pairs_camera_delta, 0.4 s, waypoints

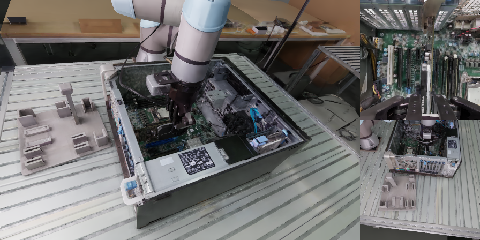R -18 19 519, -21 69 69, -43 -70 57, 16. Camera 491, 18 -67 -72

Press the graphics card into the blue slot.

position x=-6 y=+7 z=+7 rotation rx=+0.1 ry=+0.0 rz=+0.1 grip=-15
